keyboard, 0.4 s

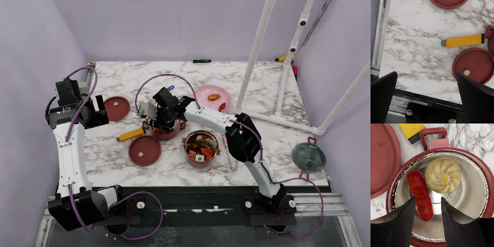R -90 913 505, -53 83 16, 9 -13 99, 38. L -334 748 422, -16 83 54, 96 0 29, 86. Camera 972, 1 87 49, 100 -1 0

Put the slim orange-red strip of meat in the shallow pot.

R> d1 r3 w1 x1
